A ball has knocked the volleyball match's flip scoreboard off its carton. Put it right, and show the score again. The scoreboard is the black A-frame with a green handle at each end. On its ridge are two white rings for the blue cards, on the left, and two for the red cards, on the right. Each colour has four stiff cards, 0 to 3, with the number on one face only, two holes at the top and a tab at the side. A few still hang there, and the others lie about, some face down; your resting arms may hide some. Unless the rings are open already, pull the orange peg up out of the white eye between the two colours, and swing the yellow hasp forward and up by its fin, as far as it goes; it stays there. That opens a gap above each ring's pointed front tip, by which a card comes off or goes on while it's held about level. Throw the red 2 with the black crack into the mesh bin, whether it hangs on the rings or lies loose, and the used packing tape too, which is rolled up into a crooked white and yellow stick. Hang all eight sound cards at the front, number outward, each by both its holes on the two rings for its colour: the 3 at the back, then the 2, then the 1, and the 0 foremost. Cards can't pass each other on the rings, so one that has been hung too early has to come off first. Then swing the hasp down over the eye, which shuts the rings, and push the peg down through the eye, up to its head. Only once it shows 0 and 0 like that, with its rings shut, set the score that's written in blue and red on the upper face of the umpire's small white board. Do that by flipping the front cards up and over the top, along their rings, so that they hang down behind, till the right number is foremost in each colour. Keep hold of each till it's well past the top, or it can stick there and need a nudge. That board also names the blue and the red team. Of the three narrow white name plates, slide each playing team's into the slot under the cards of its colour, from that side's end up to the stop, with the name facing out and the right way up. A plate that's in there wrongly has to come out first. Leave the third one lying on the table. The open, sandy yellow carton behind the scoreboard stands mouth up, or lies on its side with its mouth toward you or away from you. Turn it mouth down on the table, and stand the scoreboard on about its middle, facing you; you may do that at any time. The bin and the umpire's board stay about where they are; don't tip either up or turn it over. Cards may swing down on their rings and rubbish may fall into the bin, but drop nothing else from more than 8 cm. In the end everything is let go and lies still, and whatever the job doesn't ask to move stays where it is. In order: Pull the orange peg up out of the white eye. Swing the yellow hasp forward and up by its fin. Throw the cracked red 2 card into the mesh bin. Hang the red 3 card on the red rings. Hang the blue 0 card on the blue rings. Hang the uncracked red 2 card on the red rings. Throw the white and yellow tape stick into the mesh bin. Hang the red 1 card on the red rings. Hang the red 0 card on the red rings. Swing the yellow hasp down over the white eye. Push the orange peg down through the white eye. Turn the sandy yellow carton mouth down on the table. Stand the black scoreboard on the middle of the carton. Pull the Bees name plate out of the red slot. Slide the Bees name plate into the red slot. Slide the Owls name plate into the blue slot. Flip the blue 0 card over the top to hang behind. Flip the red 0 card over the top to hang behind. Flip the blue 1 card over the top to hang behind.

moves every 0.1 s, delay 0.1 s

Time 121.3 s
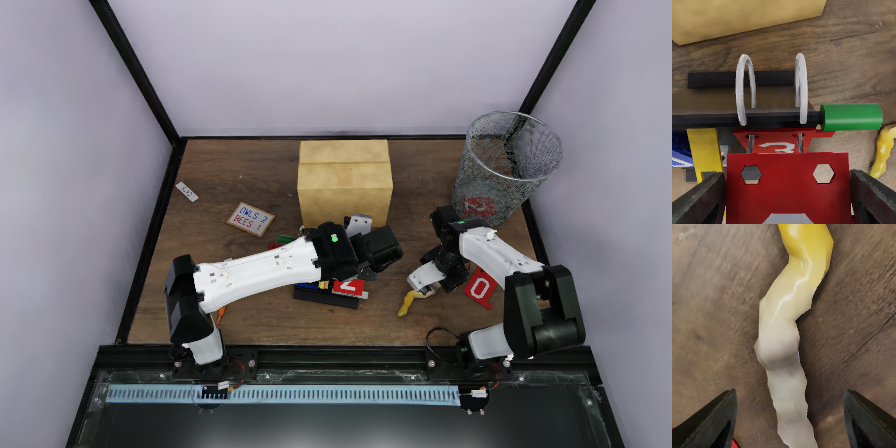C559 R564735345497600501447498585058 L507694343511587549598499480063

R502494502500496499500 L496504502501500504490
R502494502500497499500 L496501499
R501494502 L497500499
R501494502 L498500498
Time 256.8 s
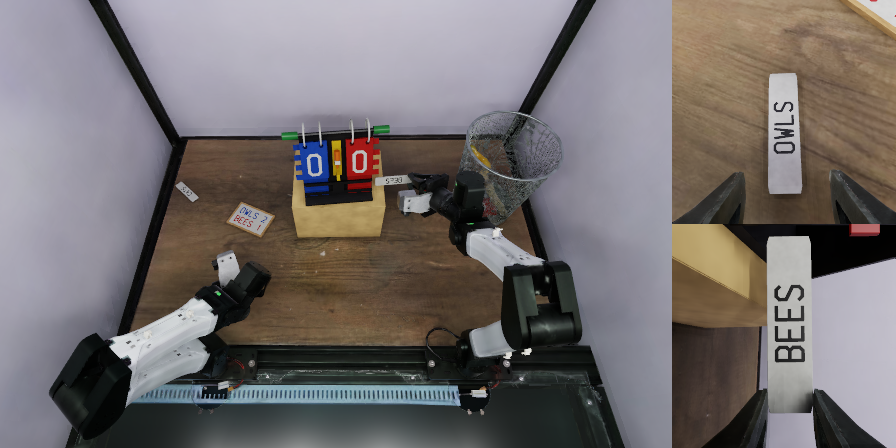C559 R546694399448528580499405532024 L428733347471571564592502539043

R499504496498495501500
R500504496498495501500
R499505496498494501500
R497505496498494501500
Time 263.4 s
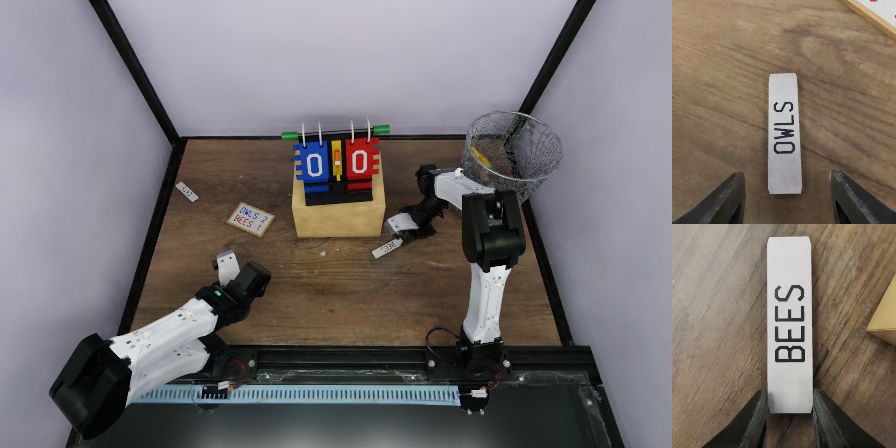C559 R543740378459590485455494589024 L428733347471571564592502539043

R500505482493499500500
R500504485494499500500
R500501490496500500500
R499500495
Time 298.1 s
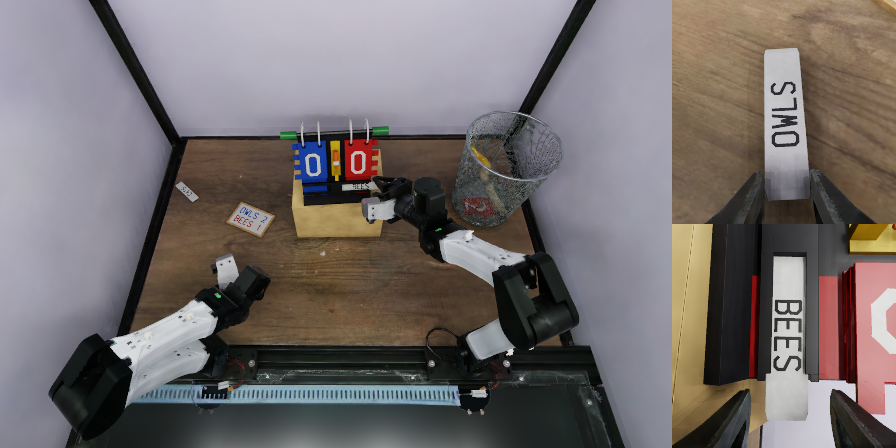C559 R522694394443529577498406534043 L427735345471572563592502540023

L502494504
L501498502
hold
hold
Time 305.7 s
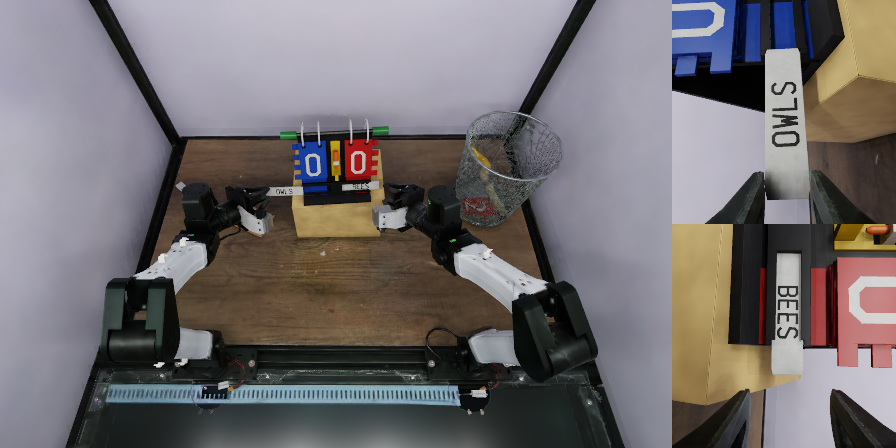C559 R528691387444529577498406534043 L456694389570526567498594466023

L497501503
L498500502
hold
hold
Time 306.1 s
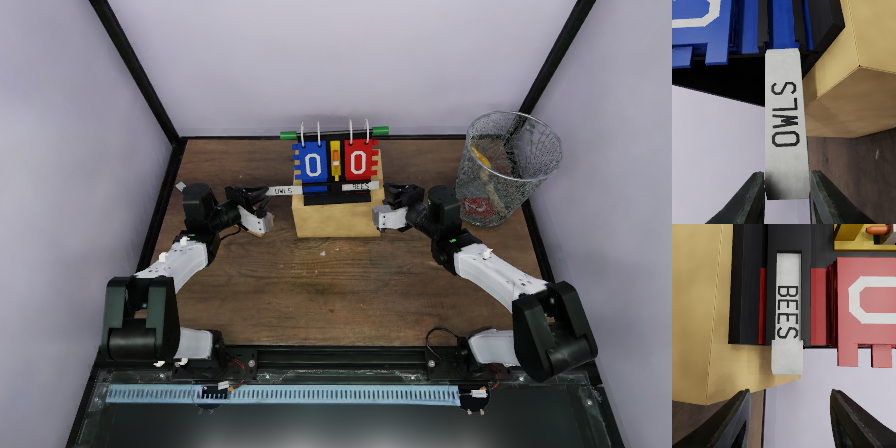C559 R528691387444529577498406534043 L455694390568526568498594466023

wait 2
L501500500
L502500500
L503500501
L505500501
L506501501
L506501500
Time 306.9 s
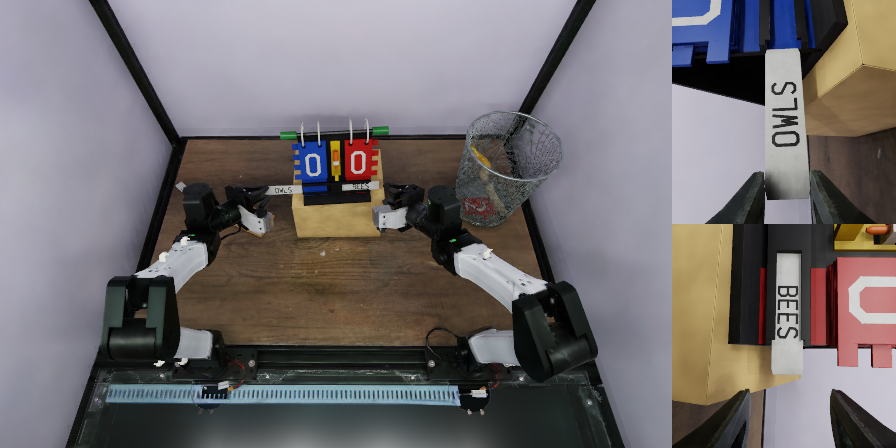C559 R528691387444529577498406534043 L456694390568526568498594466023

L504500500
L503500500
L502500500
L502500500
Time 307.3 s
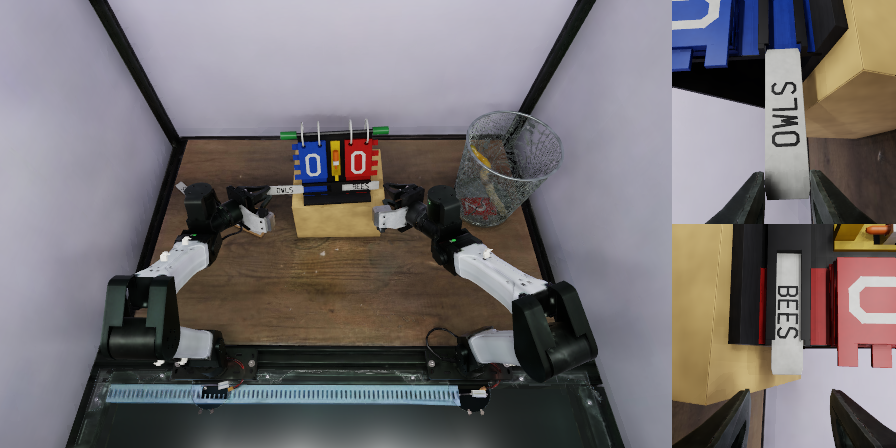C559 R528691387444529577498406534043 L456694391568526568498594466023

L502500500
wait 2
L500500501
L499500502
L499501502
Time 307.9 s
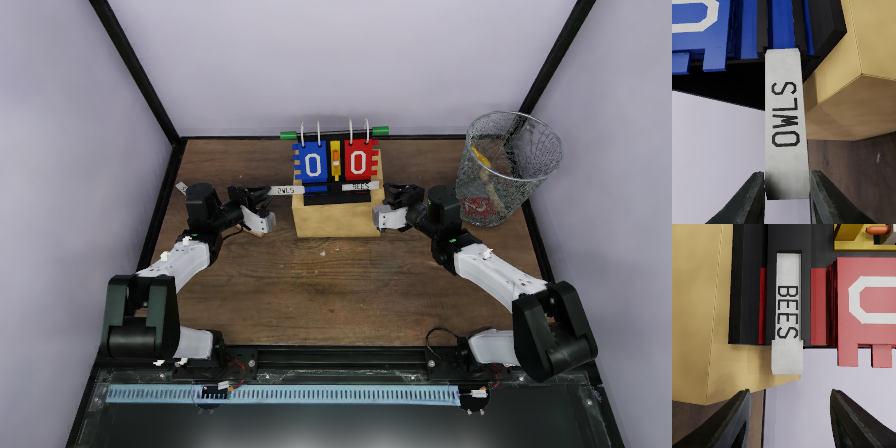C559 R528691387444529577498406534043 L457694391568526568498594466023

L500500502
L502500502
L503500502
L505501502
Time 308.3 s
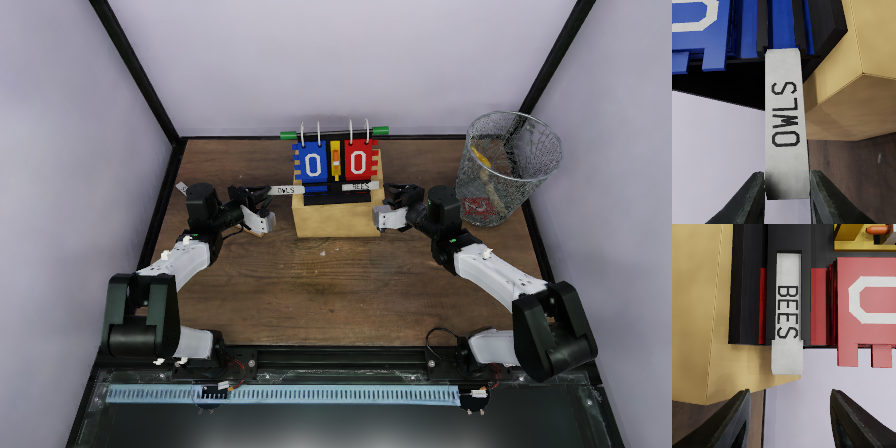C559 R528691387444529577498406534043 L457695391568526568498594466023

L505501502
L503501502
L501500502
hold
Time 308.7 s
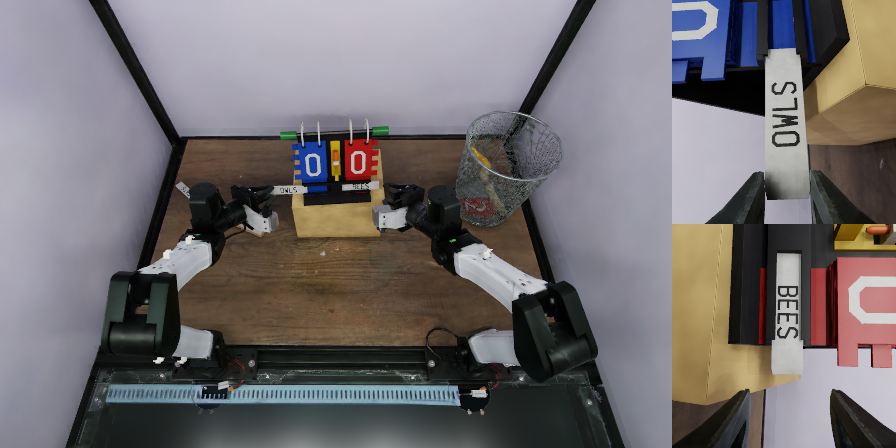C559 R528691387444529577498406534043 L458695391569525568498594467023

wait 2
L501500500
L504500499
L507499498499499500490
L509499497
L511499497
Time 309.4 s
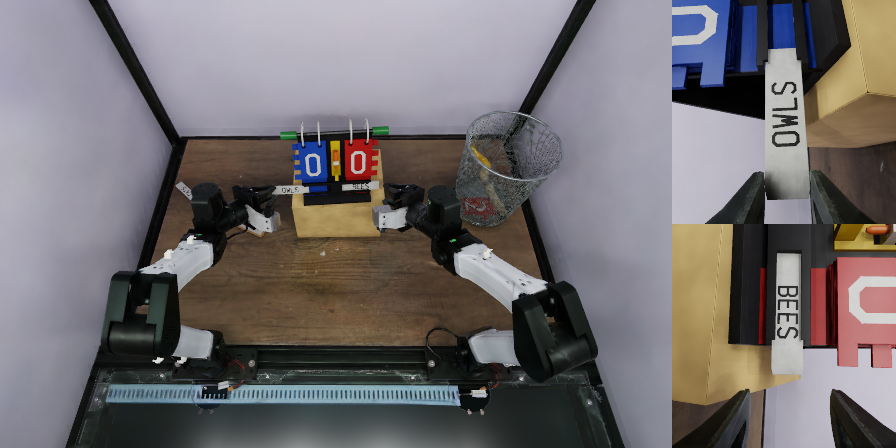C559 R528691387444529577498406534043 L460695391569526568498594466023

L512499497500498500490
L515499497
L517499498
L517500499
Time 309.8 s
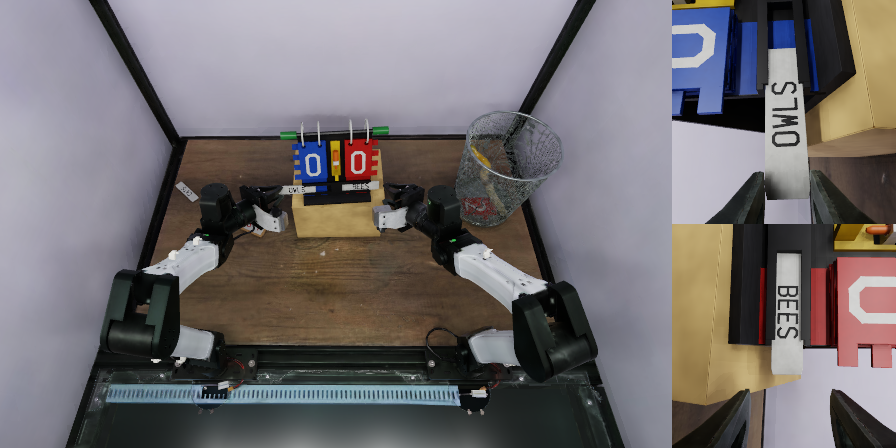C559 R528691387444529577498406534043 L464694391568526569498594466023

L517500500
L513500500
L512500501
L512500502
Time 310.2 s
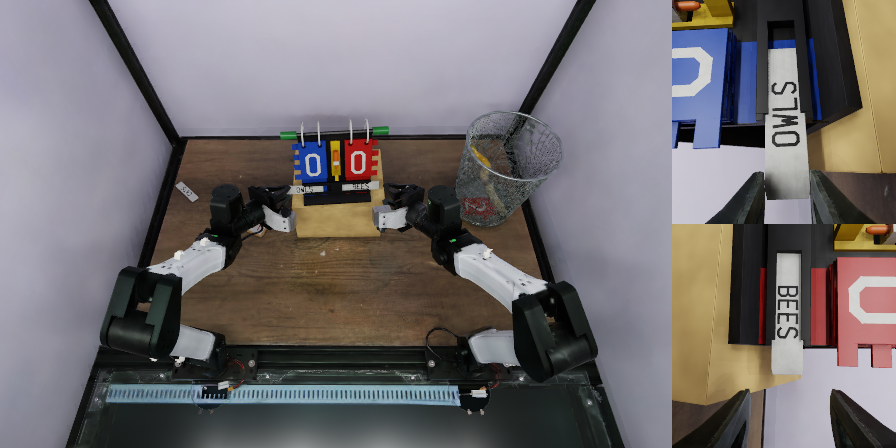C559 R528691387444529577498406534043 L469694391567526570499594467023

L512500502
L512500502
L510500502
L510500502
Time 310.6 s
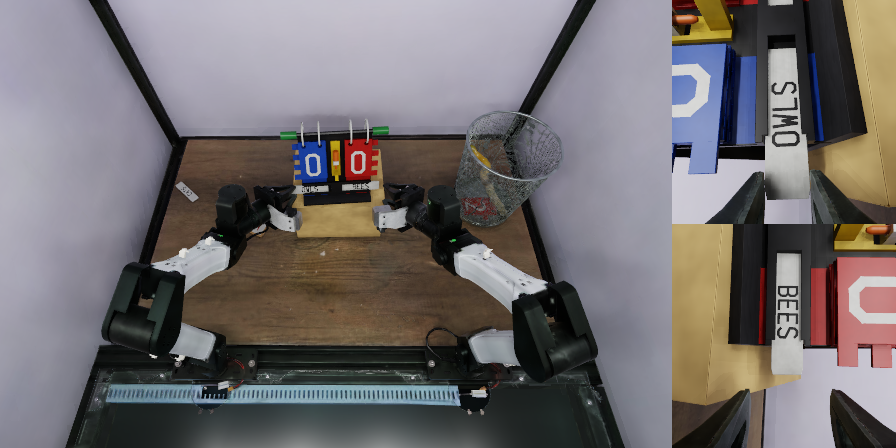C559 R528691387444529577498406534043 L473695391567525570499594467023

L509500502
L508501502
L506500502
L506500501
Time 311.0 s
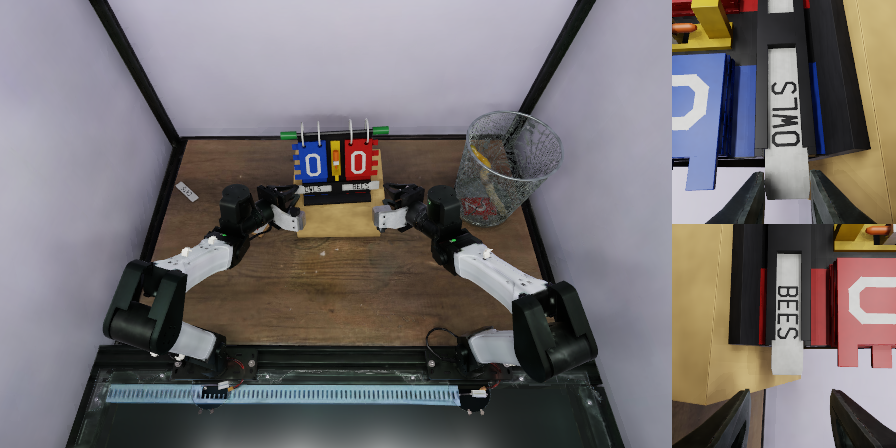C559 R528691387444529577498406534043 L474695391567525570499594467023

L506500501
L506500501
L505500500
L506500500
L505500500
L505500500
L504500500499501501508
L502500501
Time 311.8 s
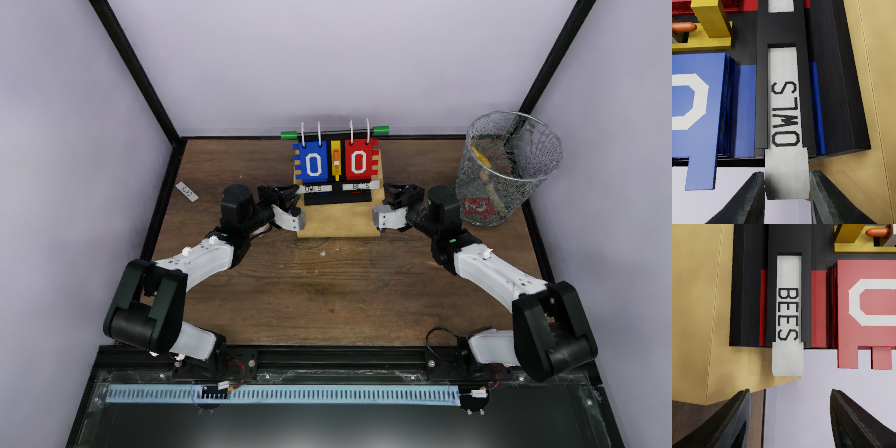C559 R528691387444529577498406534043 L474695392567525570499594467023

L502500501499500500520
L501500501500500500519
L501499501500500500514
L499497501
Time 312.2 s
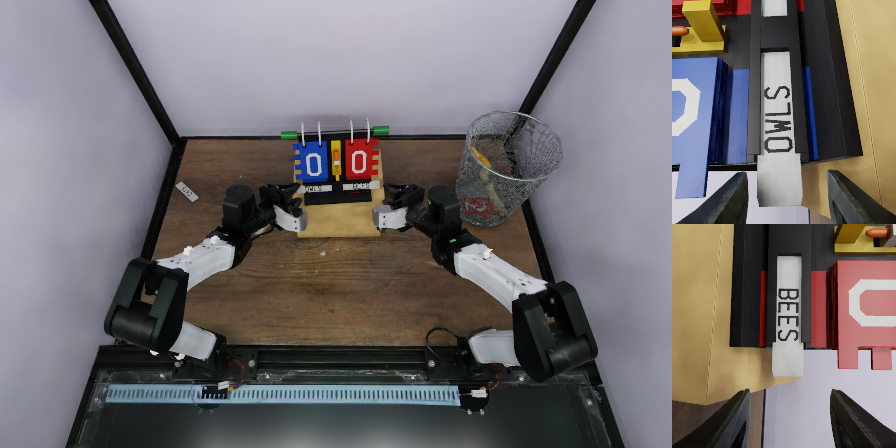C559 R528691387444529577498406534043 L475696391567526569499594465041

L498495502
L498495502
L498495501
L498495501
L498495502
L498495502
L499496501
L499498500
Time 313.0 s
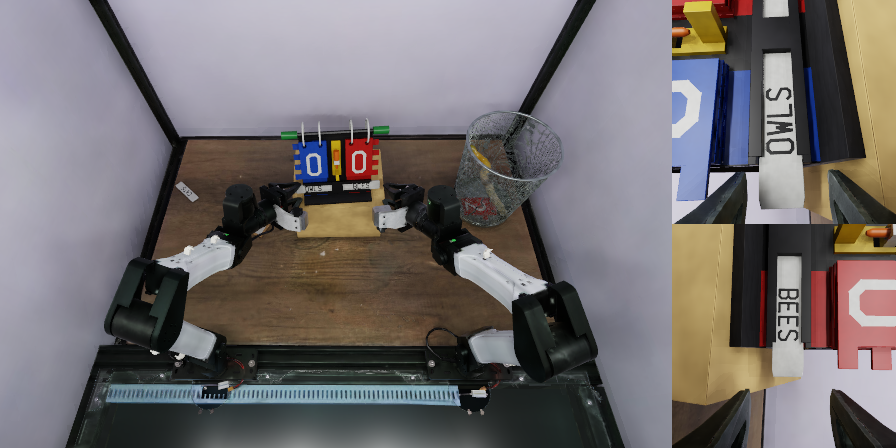C559 R528691387444529577498406534043 L475695392567526569499594466041

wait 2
R503497500504497499500 L495497494
R505494499508494498500 L490495489
R508490499513490497500 L483493482502501501500
R506486499518485496500 L477495477503503502500
